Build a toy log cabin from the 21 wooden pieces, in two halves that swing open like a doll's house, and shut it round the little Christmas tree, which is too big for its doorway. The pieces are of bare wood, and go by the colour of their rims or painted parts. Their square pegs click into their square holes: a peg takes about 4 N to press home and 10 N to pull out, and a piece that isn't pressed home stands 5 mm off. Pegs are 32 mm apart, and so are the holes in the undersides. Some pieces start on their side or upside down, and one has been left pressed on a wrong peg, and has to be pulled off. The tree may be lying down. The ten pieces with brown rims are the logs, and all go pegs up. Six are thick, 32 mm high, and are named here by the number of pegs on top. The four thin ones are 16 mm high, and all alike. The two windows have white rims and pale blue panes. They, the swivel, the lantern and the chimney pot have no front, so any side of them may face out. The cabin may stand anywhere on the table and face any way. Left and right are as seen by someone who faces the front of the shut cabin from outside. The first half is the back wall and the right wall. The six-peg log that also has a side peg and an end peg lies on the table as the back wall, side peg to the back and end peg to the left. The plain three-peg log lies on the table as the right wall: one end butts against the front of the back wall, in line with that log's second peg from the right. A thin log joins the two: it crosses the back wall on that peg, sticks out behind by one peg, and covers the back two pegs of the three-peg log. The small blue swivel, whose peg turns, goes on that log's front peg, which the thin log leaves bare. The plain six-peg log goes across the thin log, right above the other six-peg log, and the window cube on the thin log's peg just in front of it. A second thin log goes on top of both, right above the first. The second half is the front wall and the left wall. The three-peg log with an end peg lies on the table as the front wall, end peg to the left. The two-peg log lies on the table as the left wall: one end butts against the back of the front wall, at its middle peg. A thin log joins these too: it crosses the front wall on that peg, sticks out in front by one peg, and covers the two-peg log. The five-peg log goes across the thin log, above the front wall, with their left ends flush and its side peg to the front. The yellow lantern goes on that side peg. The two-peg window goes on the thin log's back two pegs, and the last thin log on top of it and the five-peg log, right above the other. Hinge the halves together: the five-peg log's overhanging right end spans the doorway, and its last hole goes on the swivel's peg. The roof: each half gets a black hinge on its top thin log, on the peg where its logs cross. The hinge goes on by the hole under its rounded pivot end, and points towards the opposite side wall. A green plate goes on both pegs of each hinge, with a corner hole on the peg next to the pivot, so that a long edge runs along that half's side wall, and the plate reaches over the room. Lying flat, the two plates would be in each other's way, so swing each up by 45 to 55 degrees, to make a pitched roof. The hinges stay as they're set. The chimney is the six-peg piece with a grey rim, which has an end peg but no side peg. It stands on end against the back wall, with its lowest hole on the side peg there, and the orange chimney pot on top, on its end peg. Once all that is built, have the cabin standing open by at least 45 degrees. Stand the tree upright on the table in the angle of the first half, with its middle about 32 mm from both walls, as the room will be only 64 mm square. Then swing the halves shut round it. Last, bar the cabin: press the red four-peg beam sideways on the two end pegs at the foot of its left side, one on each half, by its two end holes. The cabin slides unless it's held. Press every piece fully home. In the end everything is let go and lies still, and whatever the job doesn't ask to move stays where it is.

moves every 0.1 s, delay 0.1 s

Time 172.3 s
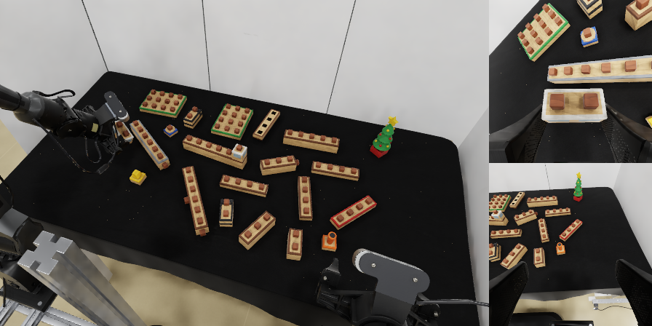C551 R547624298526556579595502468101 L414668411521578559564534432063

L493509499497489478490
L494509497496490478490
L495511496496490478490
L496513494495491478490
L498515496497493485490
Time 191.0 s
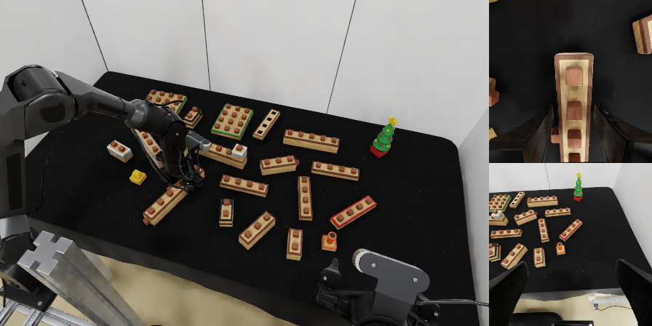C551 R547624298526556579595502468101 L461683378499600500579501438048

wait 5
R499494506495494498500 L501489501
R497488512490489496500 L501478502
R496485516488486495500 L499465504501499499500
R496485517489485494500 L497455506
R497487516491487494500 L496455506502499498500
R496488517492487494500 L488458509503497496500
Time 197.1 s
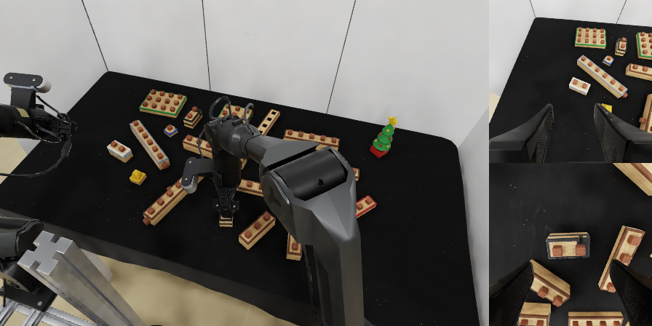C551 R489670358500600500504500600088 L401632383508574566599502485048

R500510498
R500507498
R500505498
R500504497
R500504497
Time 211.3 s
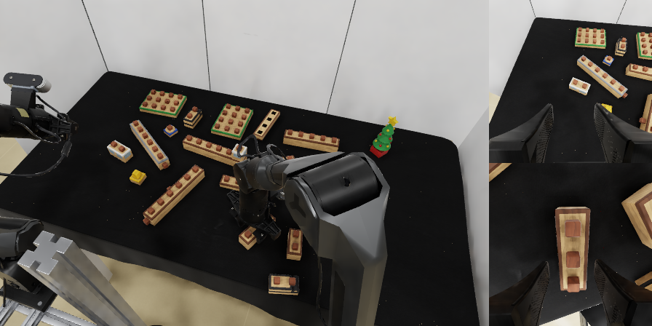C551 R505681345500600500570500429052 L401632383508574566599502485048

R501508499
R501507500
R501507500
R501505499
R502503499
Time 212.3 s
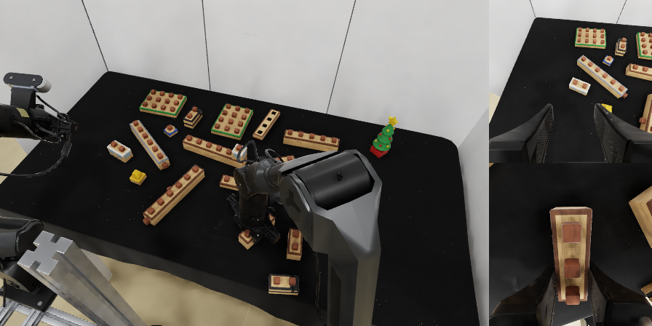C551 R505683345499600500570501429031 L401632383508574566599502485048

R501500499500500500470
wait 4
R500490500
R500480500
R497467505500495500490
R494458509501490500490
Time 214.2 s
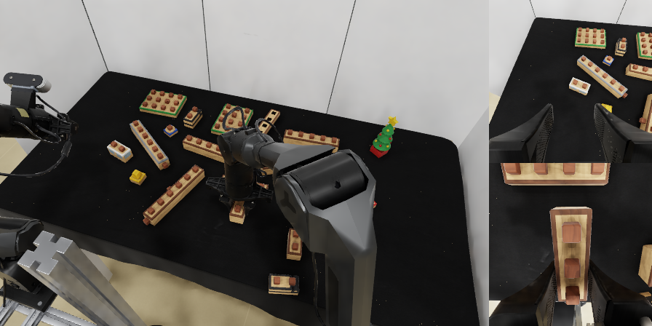C551 R496670356499600500598501481031 L401632383508574566599502485048

R486493515501474500490
R485494515501474500490
R485494514501475499490
R485494514500475499490
R485494514500475499490
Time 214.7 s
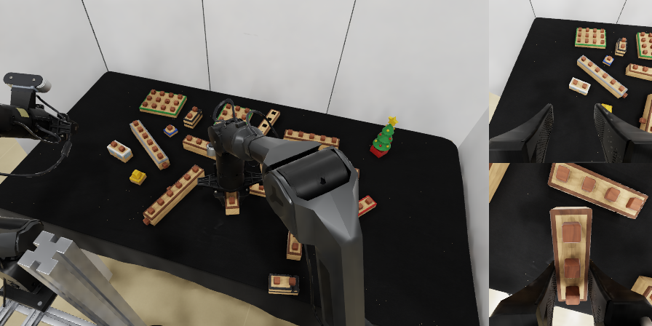C551 R490670361499600500599501515031 L401632383508574566599502485048

R486494514501475500490
R486494513501475500490
R485494513501475500490
R485494512501475500490
R485494511501474500490
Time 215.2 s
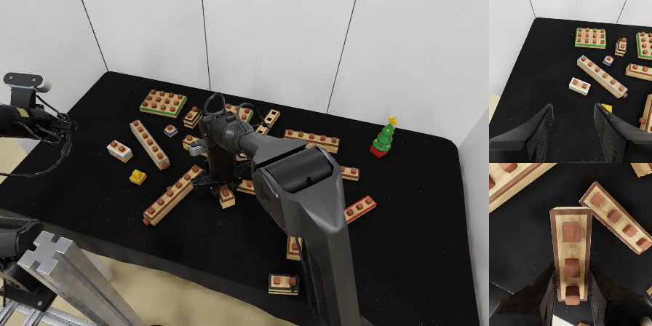C551 R485671365500600500587501550031 L401632383508574566599502485048

R485494511501474500490
R485494511501475500490
R485500511501475500490
R485505510501476500490
R489504507501483500490
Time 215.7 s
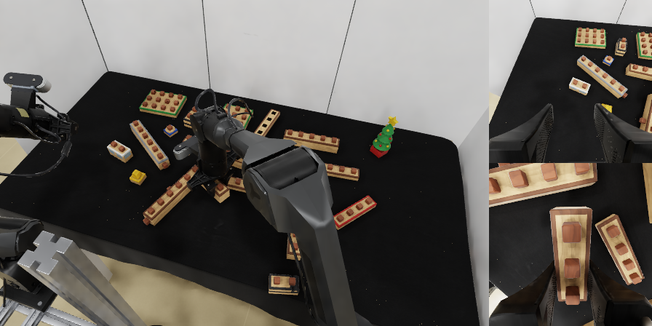C551 R481672368500600499568501573031 L401632383508574566599502485048

R492505505501490500490
R494504504501495501490
R495504505502497501490
R495504505502498501490
R495505505
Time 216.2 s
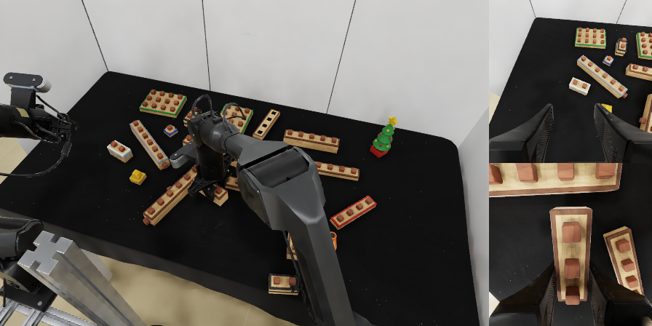C551 R480676368501600498562501578031 L401632383508574566599502485048

R496505504
R496506503
R496505503
R496502503
R496499503
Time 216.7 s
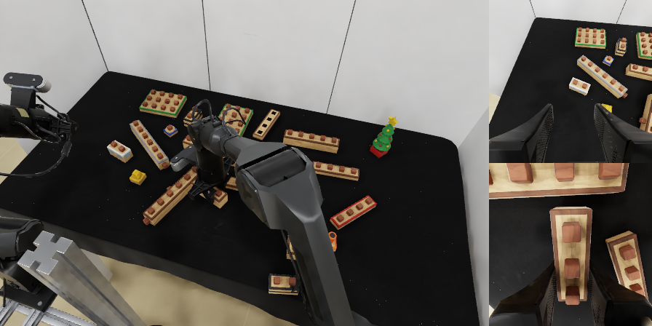C551 R480680368501600498562501578031 L401632383508574566599502485048

R496497503
R497497503
R497497503
R498497503
R498497502
R498497502
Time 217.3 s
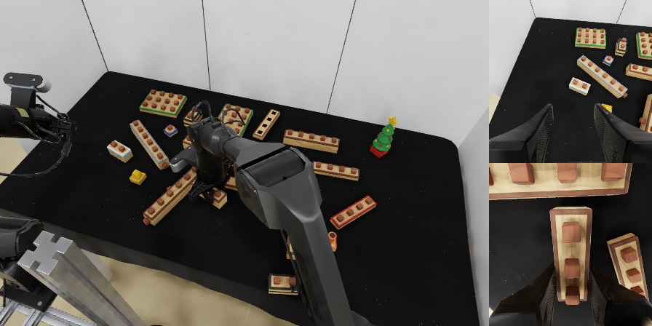C551 R479680368500600498561501579031 L401632383508574566599502485048

R499497502
R499498502
R500499501
R500499501
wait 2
R499502501
R497505502
R496507502
R497509501
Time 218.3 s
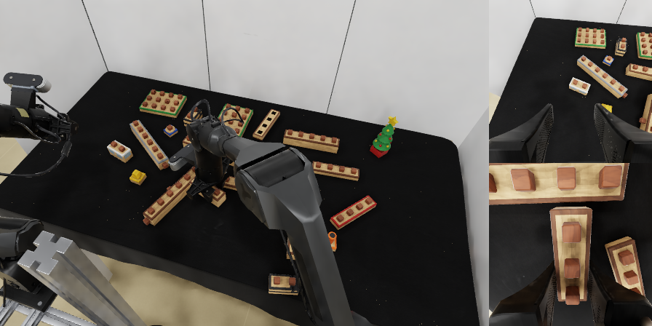C551 R478680370499600500561501579031 L401632383508574566599502485048

R497510500
R498509501
R498508500
R499507499
R500506499
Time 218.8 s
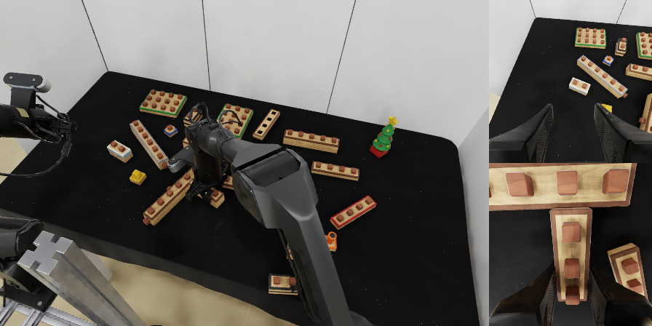C551 R477682370499600500561501580031 L401632383508574566599502485048

R500505499
R500505499
R500505498
R500504498
R501503498
R501502498
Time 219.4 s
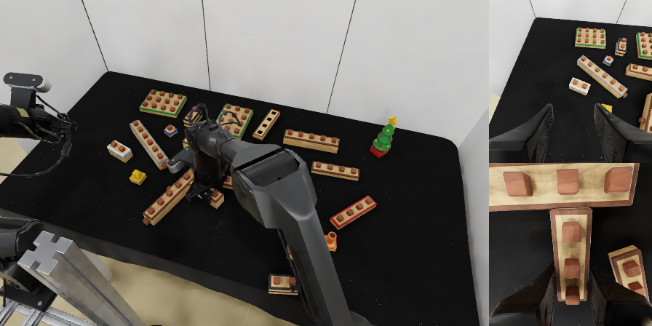C551 R477683370499600500561501580031 L401632383508574566599502485048

R501502499
R501502499
R501502499
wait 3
R500500499499499500507
hold
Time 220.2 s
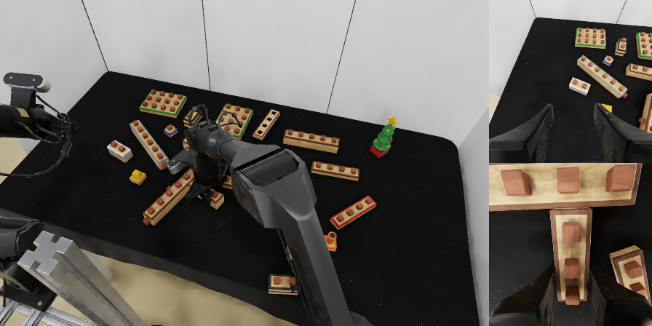C551 R477683370500600499561501579031 L401632383508574566599502485048

hold
hold
hold
R500499500500500500514
hold
R500499501500500500494
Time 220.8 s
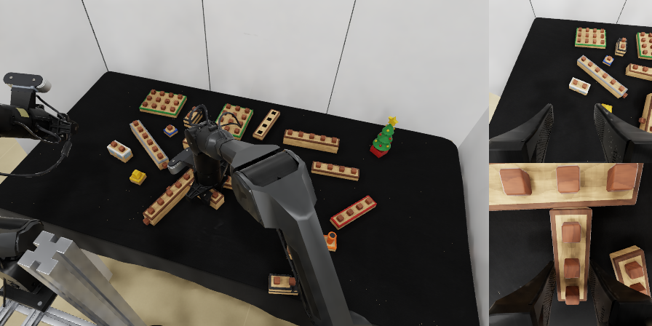C551 R477683370500600499561501579044 L401632383508574566599502485048

R500499501500500500487
R500499501500500500493
hold
hold
hold
R500501499500500500516
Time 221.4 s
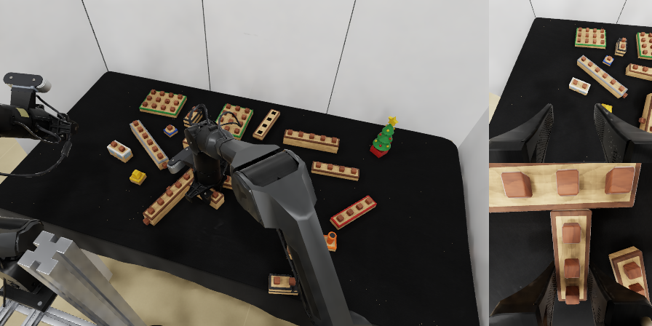C551 R477683370499600500561501580035 L401632383508574566599502485048

R500501499500500500516
R500501499500500500509
hold
hold
hold
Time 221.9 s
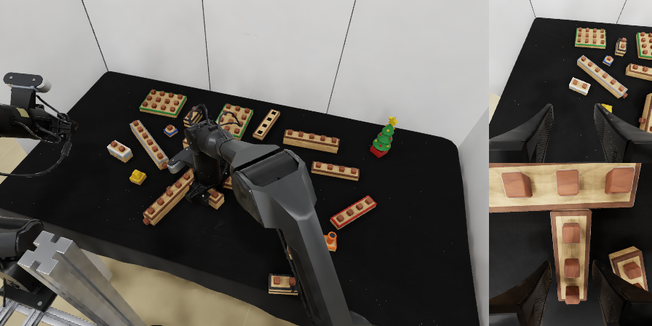C551 R477683370500600499561501580047 L401632383508574566599502485048

hold
hold
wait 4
R500488501 L510497507498506502500
R500478502 L519495513496512504500
R502464503502501501500 L525494517495516505500
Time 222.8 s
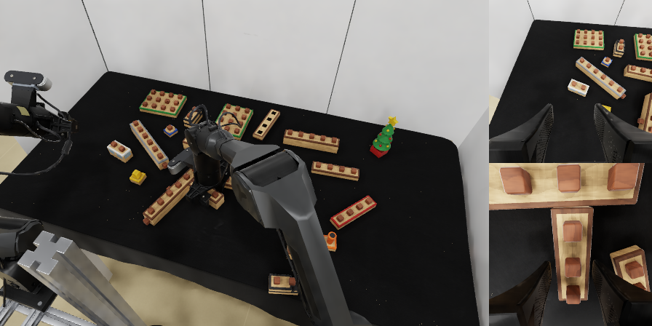C551 R478682369500600498561501580047 L404629385511574567598503480048

R504453505503502502500 L527499516493517506500
R505454506503502502500 L524501512493515505500
R514458507504505502500 L525503510493514504500
R523461508505508503500 L526504510493514504500
R529462509505511503500 L528505510493514504500
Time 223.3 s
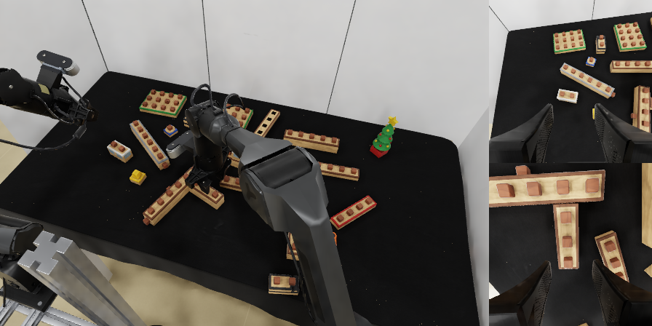C551 R481666371498600503563499578047 L414629392519579558591509458048

R534466507505512503500 L529505509494515504500
R537470505505513503500 L530506508494515504500
R538473504506514503500 L530507508494515504500
R526481503504510502500 L521507504495510503500
R525482504506510502500 L521508503495510503500
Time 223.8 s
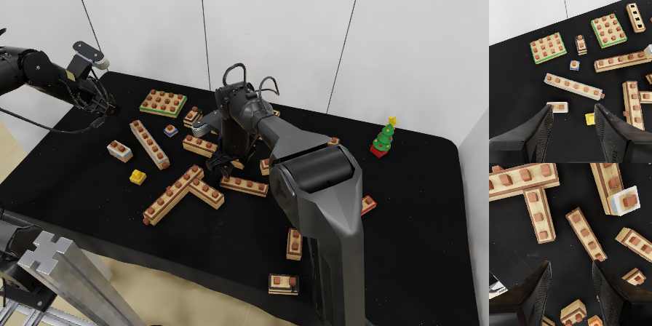C551 R496655373496600509576498565047 L426629398525583550579512440048

R530481503507511503500 L525509503494511503500
R536477502508513503500 L530509504494514504500
R527481504507510502500 L522508501495510503500
R527482502507511502500 L523509500495510503500
R531482500507512502500 L526510500494511503500
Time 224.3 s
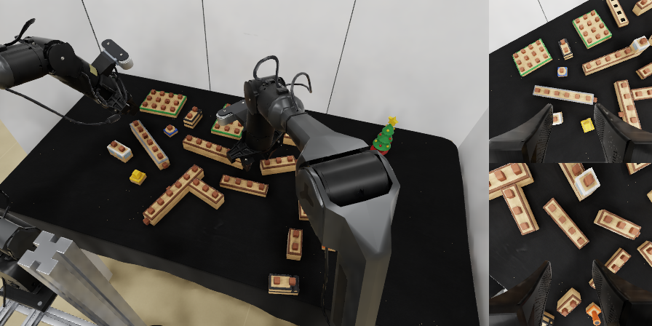C551 R506649372494599515583496555047 L435631400528586543569513429048

R537479498508514503500 L531512501494514504500
R541477496509515503500 L534514499494515504500
R541478494510515502500 L535515497494516504500
R539480493509514502500 L535515496494515504500
R538481490509515502500 L536516495495515504500
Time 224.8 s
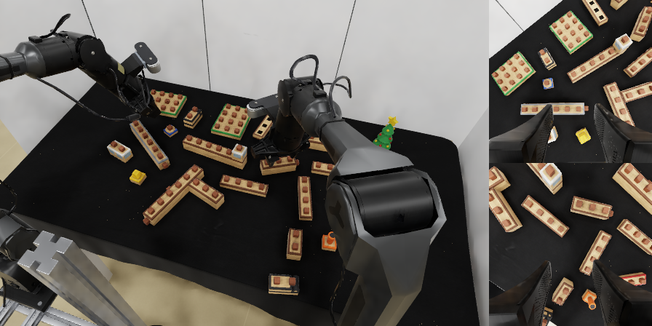C551 R523641369495596526593495536047 L451636402532589532550513415048

R539481488510515502500 L537517494495516504500
R536483488510514502500 L534517493495515504500
R536484486510515501500 L535519490494516505500
R536484484510515501500 L536520488494516505500
R532486484509514501500 L533520487495515504500
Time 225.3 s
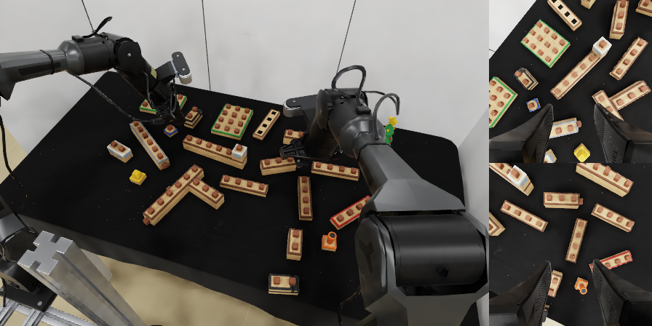C551 R537635361499593537599495515047 L466642401533592522530512405048

R532487482509514501500 L533521485495515504500
R532488480510515500500 L534522484495516504500
R530489481510514500500 L533521484495515504500
R528490480510514500500 L532522481495515504500
R528491479510514500500 L532523479495516504500
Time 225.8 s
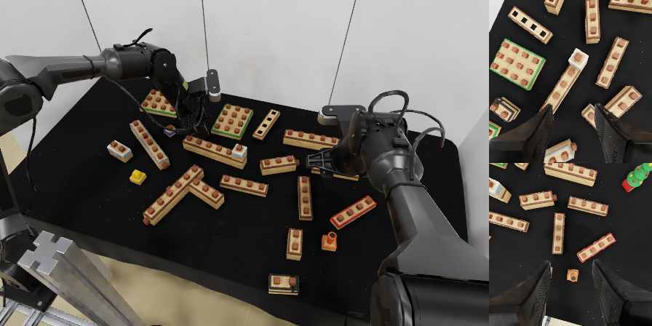C551 R549632352506589546600496495047 L480650396532594512508510401048

R527492478510514500500 L531523479495516504500
R525493478510514499500 L530524476495516504500
R523494477510515499500 L529525475495515505500
R522495477510515499500 L528525474495515505500
R521496477510514499500 L526526473495514504500
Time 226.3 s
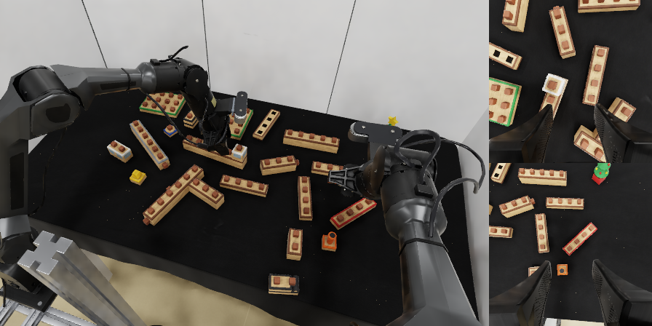C551 R557631342514584552597498477047 L493659390530595504488508401048

R519497479509512498500 L522526475496513504500
R516497482508511498500 L518524478496511503500
R513497486507509499500 L514520481496509503500
R511496491506507498500 L509515485496506502500
R509496492505506498500 L505513488497504502500
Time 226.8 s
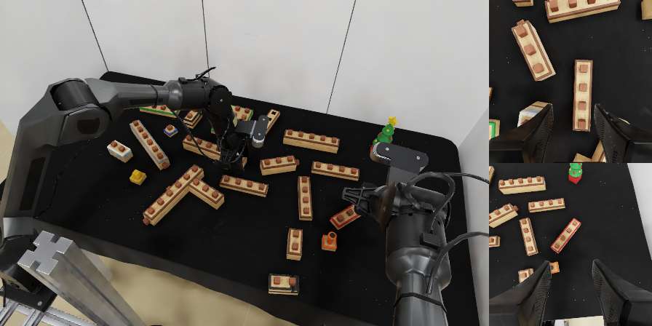C551 R562631334523580556593500463047 L501667383528596498474505404048

R508497492505506498500 L502513491497502502500
R508497492505506498500 L502513492497501502500
R509497493505505498500 L501512493497501501500
R509497494505505498500 L502511494
R507497494504504498500 L503510495
